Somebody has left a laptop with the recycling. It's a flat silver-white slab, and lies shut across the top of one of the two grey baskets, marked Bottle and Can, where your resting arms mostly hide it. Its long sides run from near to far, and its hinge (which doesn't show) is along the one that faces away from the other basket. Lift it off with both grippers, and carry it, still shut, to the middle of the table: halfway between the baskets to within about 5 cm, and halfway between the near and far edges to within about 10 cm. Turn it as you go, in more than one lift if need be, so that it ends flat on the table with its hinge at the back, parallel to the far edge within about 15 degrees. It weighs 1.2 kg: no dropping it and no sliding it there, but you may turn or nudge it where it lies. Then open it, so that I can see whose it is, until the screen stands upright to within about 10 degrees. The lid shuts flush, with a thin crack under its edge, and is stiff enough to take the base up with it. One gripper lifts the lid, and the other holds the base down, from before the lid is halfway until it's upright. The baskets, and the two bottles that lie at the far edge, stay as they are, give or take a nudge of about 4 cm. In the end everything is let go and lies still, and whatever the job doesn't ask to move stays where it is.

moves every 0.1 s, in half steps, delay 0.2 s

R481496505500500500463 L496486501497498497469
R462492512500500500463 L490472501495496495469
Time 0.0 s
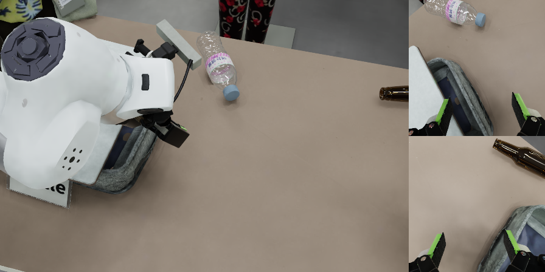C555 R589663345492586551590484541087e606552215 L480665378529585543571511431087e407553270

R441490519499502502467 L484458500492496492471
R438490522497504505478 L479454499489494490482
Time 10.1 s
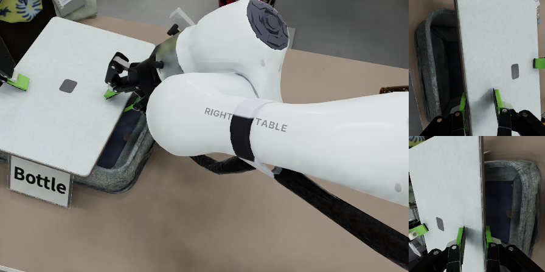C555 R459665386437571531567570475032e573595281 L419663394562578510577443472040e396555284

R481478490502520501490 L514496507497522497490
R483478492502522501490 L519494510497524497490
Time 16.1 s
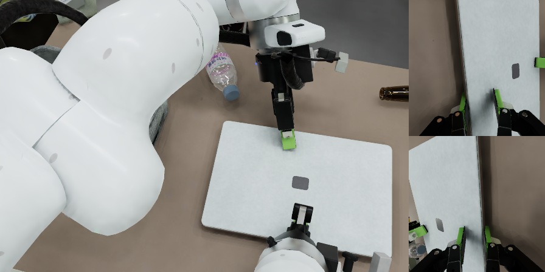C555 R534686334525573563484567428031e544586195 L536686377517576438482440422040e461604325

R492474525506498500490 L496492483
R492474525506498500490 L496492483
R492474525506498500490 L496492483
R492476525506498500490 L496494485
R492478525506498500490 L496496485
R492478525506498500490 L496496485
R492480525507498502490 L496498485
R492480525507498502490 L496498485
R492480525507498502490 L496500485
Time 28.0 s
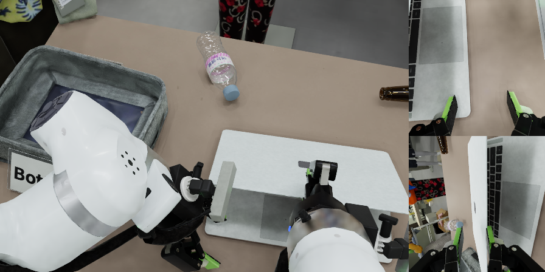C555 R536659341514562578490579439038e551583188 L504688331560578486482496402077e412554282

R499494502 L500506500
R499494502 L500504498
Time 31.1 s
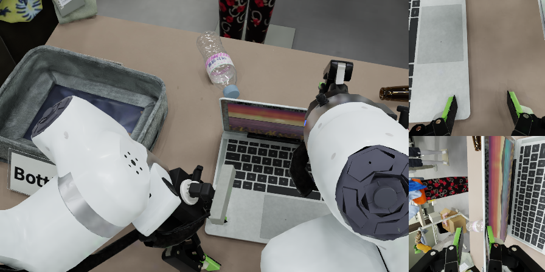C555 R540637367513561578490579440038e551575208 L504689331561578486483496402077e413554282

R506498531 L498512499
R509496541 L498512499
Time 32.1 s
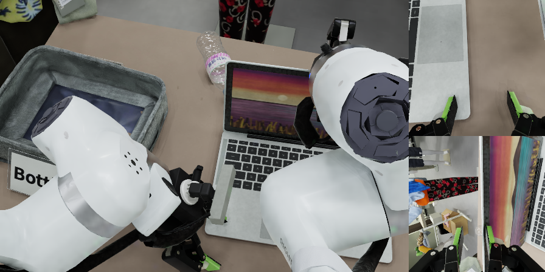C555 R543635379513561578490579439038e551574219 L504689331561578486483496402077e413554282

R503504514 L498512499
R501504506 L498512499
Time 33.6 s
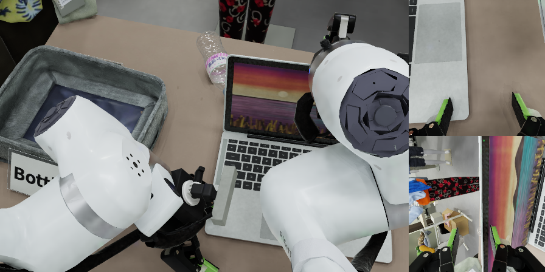C555 R543633379513561578490580440066e551574218 L504688331560579485482495402088e412554282

R527458429500500500518 L473446482
R541462434498502500508 L463448478
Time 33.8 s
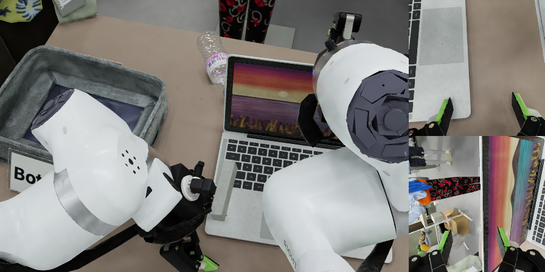C555 R543630375513560579491580440080e553573213 L503685331560578485482495402088e407553280

R540474448 L464462480
R539482465 L470474481
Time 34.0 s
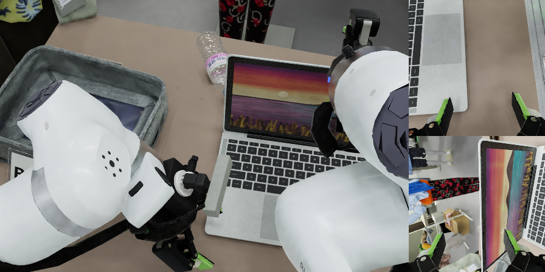C555 R547626368513561578490580440088e555571207 L500679329561578485482495402088e399554276

R525490477 L482480488
R519492479 L483486490
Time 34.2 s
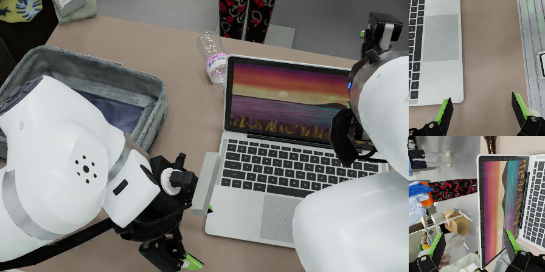C555 R552624364514561578490579440088e558570202 L497675327560578485482495402088e391555272

R520494482 L483490490
R523494484 L484488488
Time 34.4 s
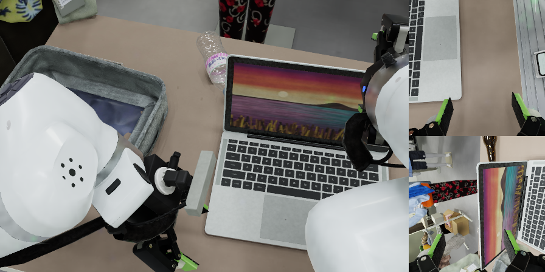C555 R554623362514561578490579440088e559570200 L495674326560578485482495402088e389555270

R515494488e498506484 L487490491
R510496491e493510487 L490494492
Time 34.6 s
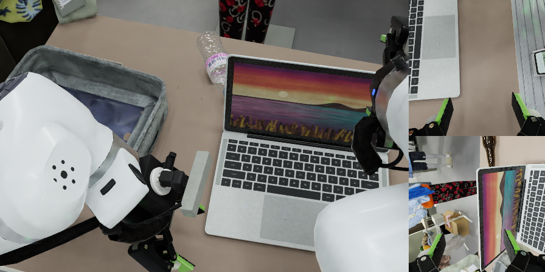C555 R556622361514561578490579440088e560570199 L494673325560578485482495402088e386556268

R510496491 L490496494
R510498491 L490494492
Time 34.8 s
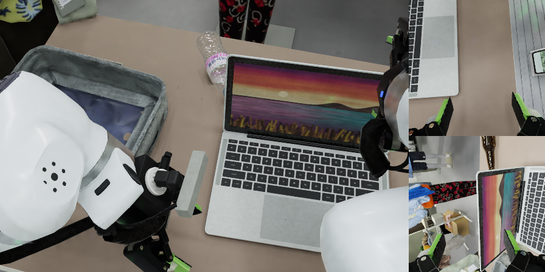C555 R557622361513561578490579440088e559570198 L494672325560578485482495402088e385556267

R514498490 L488492493e491504473
R512498491 L490494492e495504472
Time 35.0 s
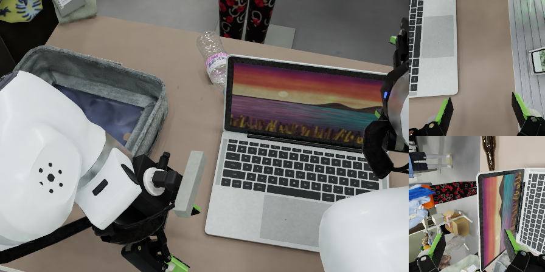C555 R558622360514561578490579440088e559571197 L493671325560578485482495402088e384557265

R505500495 L495498495
Re495506495 L499500496
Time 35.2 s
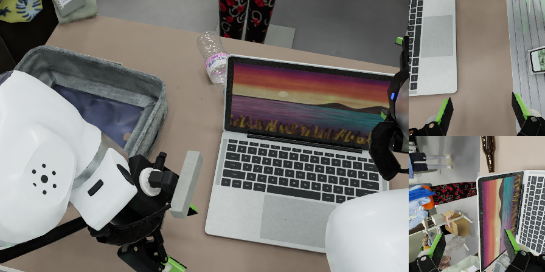C555 R559622359514561578490579440088e560571196 L492671324560579485482495402088e384557264

Re493506498
hold
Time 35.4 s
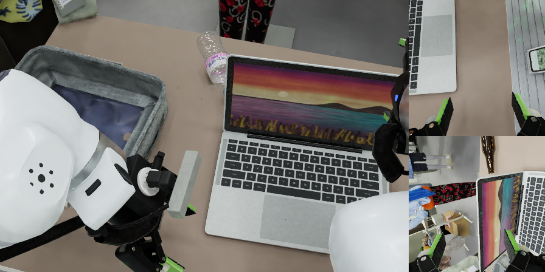C555 R559622359514561578490579440088e559571196 L492671324560579485482495402088e384557263

hold
hold
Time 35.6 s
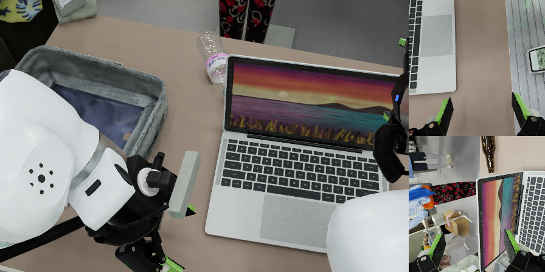C555 R559622359514561578490579440088e559571196 L492671324560579485482495402088e384557263

hold
hold
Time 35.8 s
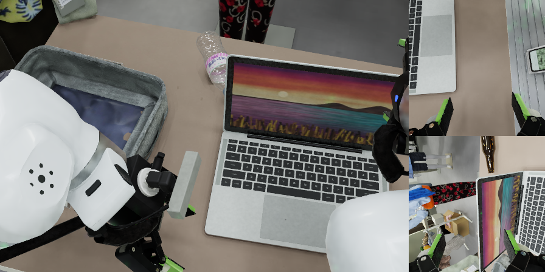C555 R559622359514561578490579440088e559571196 L492671324560578485482495402088e384557263

hold
hold
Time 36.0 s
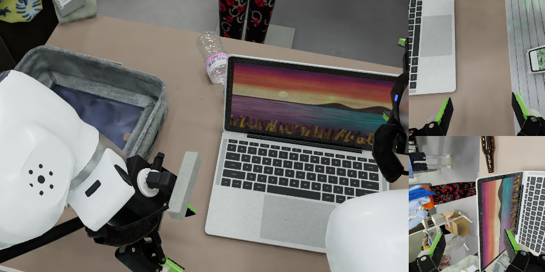C555 R559622359514561578490579440088e559571196 L492671324560578485482495402088e384557263

hold
hold
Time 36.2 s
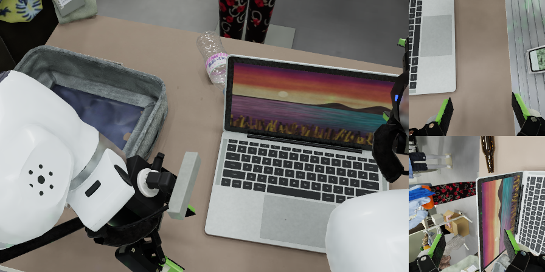C555 R559622359514561578490579440088e559571196 L492671324560578485482495402088e384557263

hold
hold
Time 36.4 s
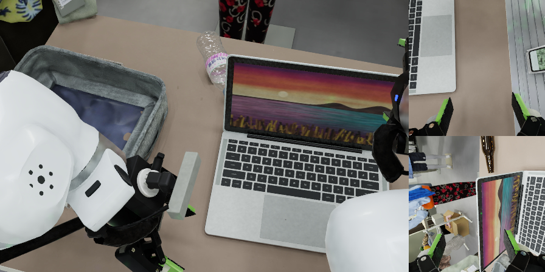C555 R559622359514561578490579440088e559571196 L492671324560578485482495402088e384557263

hold
hold
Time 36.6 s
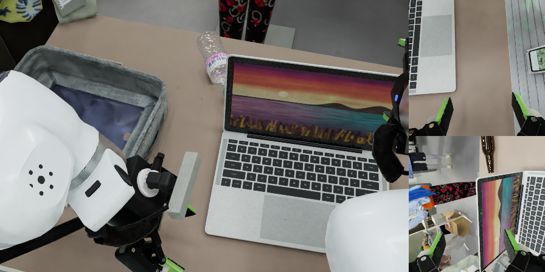C555 R559622359514561578490579440088e559571196 L492671324560578485482495402088e384557263

hold
hold
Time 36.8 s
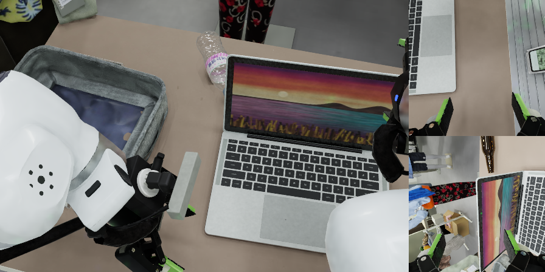C555 R559622359514561578490579440088e559571196 L492671324560578485482495402088e384557263

done
